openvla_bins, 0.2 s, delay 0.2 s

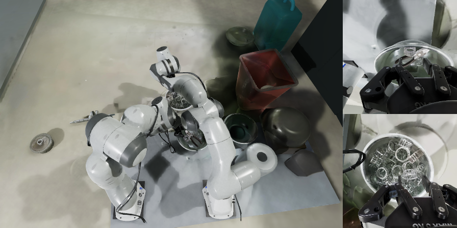R 16 -185 1381, 21 61 76, -58 -55 60, 49. L 73 121 1217, 44 56 70, 8 -80 59, 50. Camera 1217, 0 -50 -87

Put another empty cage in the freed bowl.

128 128 128 128 128 128 142 127 126 126 128 128 128 144
